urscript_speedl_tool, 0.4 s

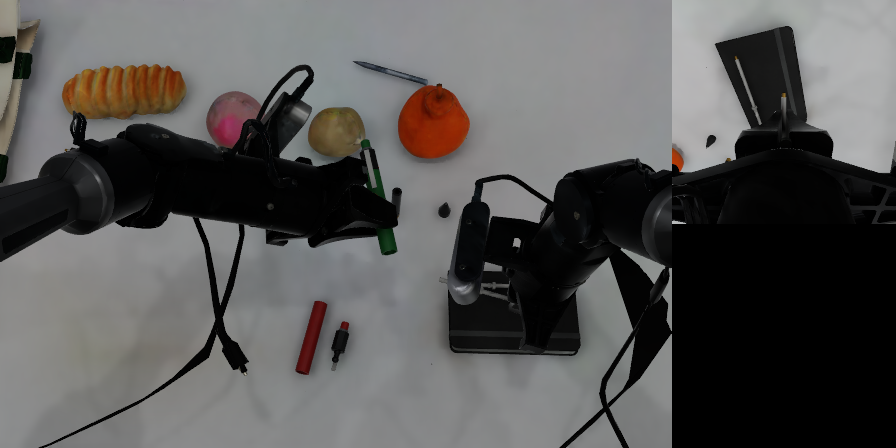R 168 748 274, -10 99 1, -25 -1 -97, 3. L 21 652 323, 83 56 9, -56 83 -3, 15. Camera 841, -2 90 44, 100 3 0

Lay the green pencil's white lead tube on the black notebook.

speedl(in_tool([0.058, -0.042, 0.099, 0.00, 0.17, -0.37]), a=5) # right
rq_move(255) # right
speedl(in_tool([0.000, 0.000, 0.000, 0.00, 0.00, 0.00]), a=5) # left
rq_move(255) # left
